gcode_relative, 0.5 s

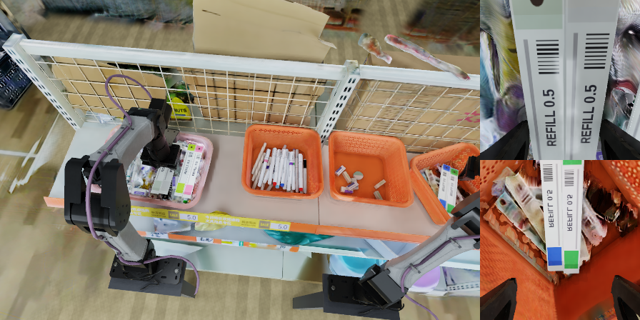R 323 -622 145, 9 -2 -100, -32 -95 -1, 67. L 297 304 100, 0 0 -100, -6 -100 0, 51. Camera -85 47 909, 47 3 -88, 10 -99 2

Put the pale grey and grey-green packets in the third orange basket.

T1 G91 G1 X-0.4 Y-0.1 Z0.2 A0.0 B0.0 C0.0 S67.7
T2 G91 G1 X-0.9 Y-0.1 Z27.1 A0.0 B0.6 C0.0 S45.5
